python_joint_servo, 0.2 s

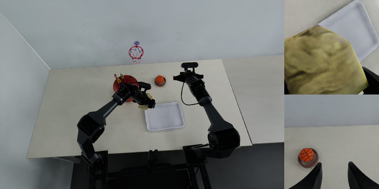R joints 4 84 -65 -18 26 21, 428 -255 278, 78 -1 -63, -1 -100 1, 34. L joints -42 104 -87 -17 60 -4, 291 -22 174, 4 -37 -93, -51 -80 30, 85. Camera -118 12 1071, 47 -1 -88, -5 -100 -2
right.servo_j([0.077, 1.465, -1.136, -0.308, 0.446, 0.375])
right.gripper.move(0.034)
left.servo_j([-0.731, 1.818, -1.515, -0.296, 1.041, -0.065])
left.gripper.move(0.085)

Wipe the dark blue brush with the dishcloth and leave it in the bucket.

right.servo_j([-0.053, 1.376, -1.049, -0.297, 0.457, 0.364])
right.gripper.move(0.035)
left.servo_j([-0.896, 1.993, -1.671, -0.104, 1.100, -0.054])
left.gripper.move(0.070)
